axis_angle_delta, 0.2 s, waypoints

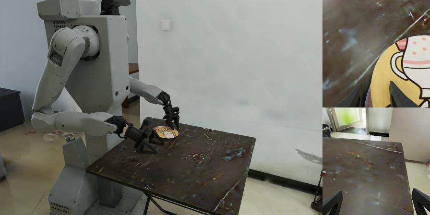R 442 -258 154, 93 -1 -36, 0 -100 3, 89. L 380 224 27, 52 -49 -70, -71 -71 -3, 34. Camera 766 -1130 677, -32 89 -34, 94 34 0

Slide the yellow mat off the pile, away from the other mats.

left position: -2.2 -2.1 -0.1; rotation: -0.65 0.68 -0.35 2.5
